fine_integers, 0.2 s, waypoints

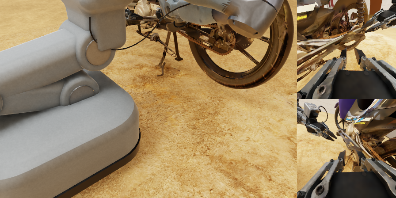R 364 63 442, 43 82 -39, 90 -32 30, 29. L 333 184 406, 73 -65 -21, -67 -74 0, 24. Camera -392 -784 767, 51 63 -59, 78 -63 0
36401,6299,44195,-17640,-15194,-14297,2924,33335,18412,40618,20043,-7682,16205,2369

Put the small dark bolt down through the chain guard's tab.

done
